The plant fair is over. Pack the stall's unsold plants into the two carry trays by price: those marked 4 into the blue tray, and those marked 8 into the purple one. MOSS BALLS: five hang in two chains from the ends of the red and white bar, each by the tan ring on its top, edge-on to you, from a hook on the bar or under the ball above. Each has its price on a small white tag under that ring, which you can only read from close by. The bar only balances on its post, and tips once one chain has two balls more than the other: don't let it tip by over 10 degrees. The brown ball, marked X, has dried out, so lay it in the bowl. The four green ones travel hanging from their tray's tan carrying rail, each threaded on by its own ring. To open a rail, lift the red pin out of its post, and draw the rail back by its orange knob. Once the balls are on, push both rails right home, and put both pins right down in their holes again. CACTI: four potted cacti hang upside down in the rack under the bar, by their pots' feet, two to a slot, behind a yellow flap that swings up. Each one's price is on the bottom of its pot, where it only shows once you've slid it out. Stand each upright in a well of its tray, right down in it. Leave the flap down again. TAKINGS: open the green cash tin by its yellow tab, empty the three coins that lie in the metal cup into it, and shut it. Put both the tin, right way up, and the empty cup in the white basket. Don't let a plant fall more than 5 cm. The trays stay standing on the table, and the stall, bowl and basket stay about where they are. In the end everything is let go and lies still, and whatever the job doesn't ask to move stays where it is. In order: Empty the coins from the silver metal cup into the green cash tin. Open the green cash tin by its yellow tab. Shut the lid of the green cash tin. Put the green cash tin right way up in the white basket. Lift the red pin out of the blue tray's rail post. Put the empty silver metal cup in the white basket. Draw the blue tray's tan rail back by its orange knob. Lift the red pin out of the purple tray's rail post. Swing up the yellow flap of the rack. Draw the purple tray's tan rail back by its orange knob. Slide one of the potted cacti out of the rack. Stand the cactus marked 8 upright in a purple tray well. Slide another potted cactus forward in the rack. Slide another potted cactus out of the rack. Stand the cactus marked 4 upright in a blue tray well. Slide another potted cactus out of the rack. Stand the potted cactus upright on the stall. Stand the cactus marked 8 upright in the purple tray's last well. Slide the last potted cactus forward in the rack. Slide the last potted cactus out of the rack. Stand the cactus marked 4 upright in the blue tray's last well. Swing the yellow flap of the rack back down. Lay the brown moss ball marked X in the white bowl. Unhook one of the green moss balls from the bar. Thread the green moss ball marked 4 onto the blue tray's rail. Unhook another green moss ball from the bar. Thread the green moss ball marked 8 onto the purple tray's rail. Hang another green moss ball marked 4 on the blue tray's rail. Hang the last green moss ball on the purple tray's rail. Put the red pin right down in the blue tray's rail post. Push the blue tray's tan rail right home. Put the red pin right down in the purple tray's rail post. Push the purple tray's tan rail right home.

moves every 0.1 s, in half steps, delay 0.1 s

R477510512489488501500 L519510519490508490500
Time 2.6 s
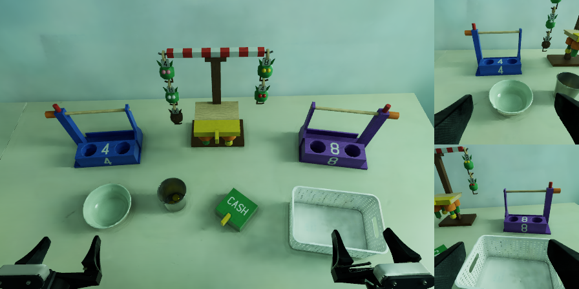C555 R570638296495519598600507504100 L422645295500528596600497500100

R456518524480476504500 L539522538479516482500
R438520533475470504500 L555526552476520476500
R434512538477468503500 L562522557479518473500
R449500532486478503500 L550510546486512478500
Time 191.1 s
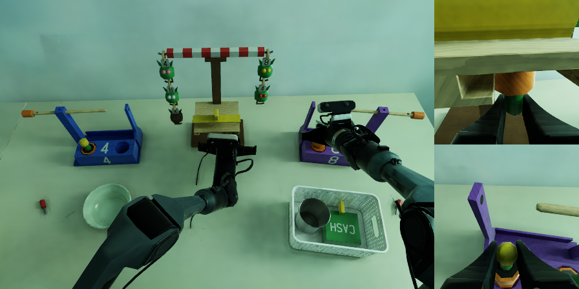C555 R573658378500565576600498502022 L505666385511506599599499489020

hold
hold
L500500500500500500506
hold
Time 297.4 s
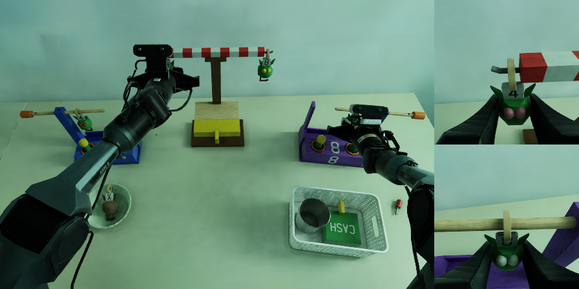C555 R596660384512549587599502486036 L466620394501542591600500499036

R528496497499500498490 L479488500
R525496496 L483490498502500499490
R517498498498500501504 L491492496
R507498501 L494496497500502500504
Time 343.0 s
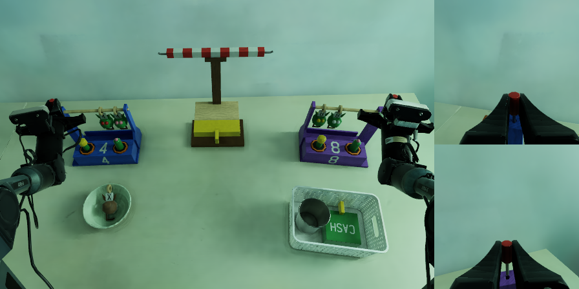C555 R611632380529500596596502471012 L385638386476502597597500524012

R500512504 L501430502
R501508506500498500504 L500460504
R503508510 L500484504
R504510512500500500490 L500492504
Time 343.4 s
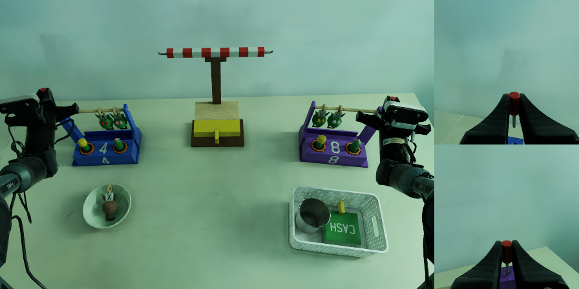C555 R611635381529501596596502471012 L385629385476500597597500524012

R504512512 L497490504
R504508507 L497490504
R502506504 L500488504
R503514501 L503500501
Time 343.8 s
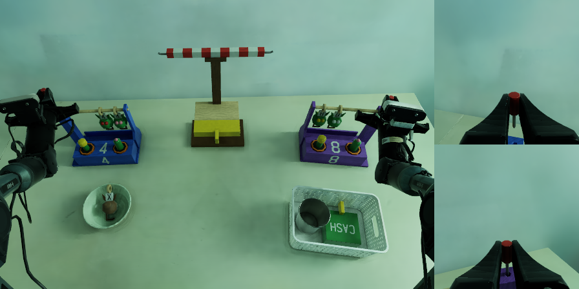C555 R611636382529500596596502471012 L385629386475500597597500525012

R502520499 L503512496
R502522499 L501518493
R501522497 L501518493
R501522497 L501522493
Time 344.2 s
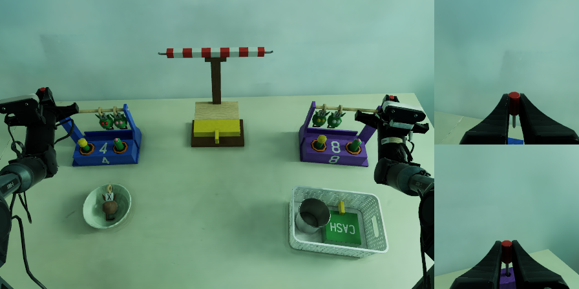C555 R611636383529498596596502471012 L385628385476499597597500524012

R501522497 L502526495
R501522497 L502530495
R501522497 L502534492
R501522497 L502532495
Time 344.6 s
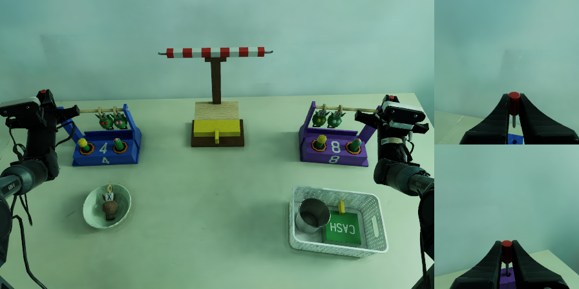C555 R611636383529498596596502471012 L385630384476498597597500524012

R501520497496500500504 L503526496
R502516499 L502520499
R502498499500500500490 L502518499
R502490499 L501518497
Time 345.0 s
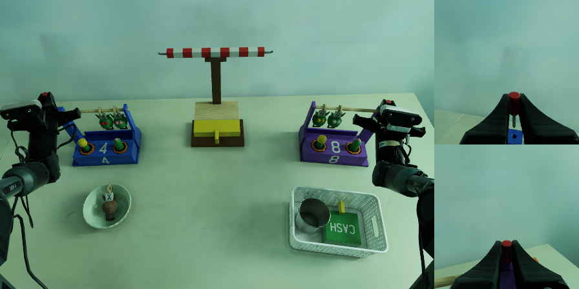C555 R611640382529501596596501471012 L385631384476499597597500524012

R500490500 L501518497
R502490499502500499504 L502516499
R500492500502500499490 L502510499
R500492500 L500504500
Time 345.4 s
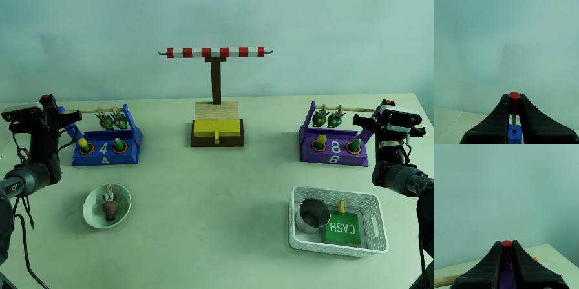C555 R611640382529501596596501471012 L386633384476499597597500524012

R502492499 L500500500
R500492500
R500494500
R500494500
R500494500
R500494500
R500494500
R500496500
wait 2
